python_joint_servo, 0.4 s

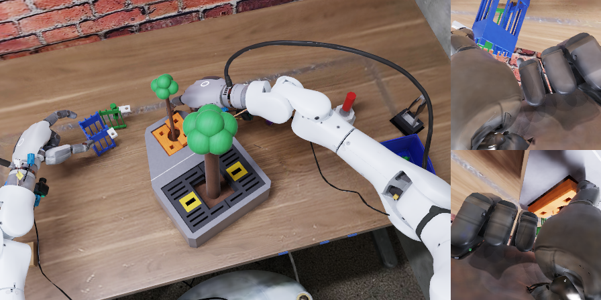R joints -16 -29 -47 -75 -30 14 28, 626 2 86, -8 29 -95, -95 -30 -1, 74, tips -68 -124 232, -68 -216 232, -26 -148 133, -5 -150 127, 11 -158 120. L joints 36 37 19 -64 12 -20 -7, 676 251 98, 22 -64 -74, 95 32 0, 75, tips -84 126 218, -84 215 217, -34 149 119, -15 153 120, 4 157 115. Camera 37 86 1112, 44 -13 -89, -29 -96 0
right.servo_j([-0.276, -0.512, -0.819, -1.305, -0.527, 0.236, 0.488])
right.gripper.move(0.074)
right.move_thumb(-0.068, -0.124, 0.232)
right.move_index(-0.068, -0.216, 0.232)
right.move_middle(-0.026, -0.148, 0.133)
right.move_ring(-0.005, -0.150, 0.127)
right.move_little(0.011, -0.158, 0.120)
left.servo_j([0.637, 0.653, 0.331, -1.110, 0.211, -0.347, -0.131])
left.gripper.move(0.075)
left.move_thumb(-0.084, 0.126, 0.218)
left.move_index(-0.084, 0.215, 0.217)
left.move_middle(-0.034, 0.149, 0.119)
left.move_ring(-0.015, 0.153, 0.120)
left.move_little(0.004, 0.157, 0.115)

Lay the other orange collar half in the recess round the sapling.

right.servo_j([-0.268, -0.471, -0.793, -1.077, -0.407, 0.443, 0.409])
right.gripper.move(0.032)
